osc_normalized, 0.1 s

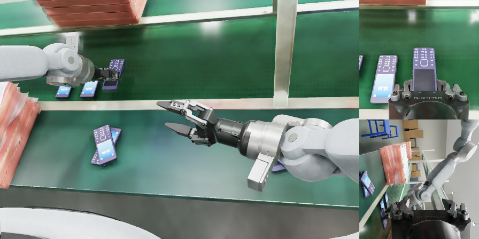R 360 -1 302, 28 96 1, 4 -2 100, 74. L 669 307 53, 52 -1 -86, 0 -100 1, 54. Camera -2 -214 863, 51 26 -82, 14 -97 -22

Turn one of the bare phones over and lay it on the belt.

[0.000, 0.000, 0.000, 0.000, 0.000, 0.000, -0.46, 0.001, 0.005, -0.001, 0.000, 0.000, 0.000, 0.18]
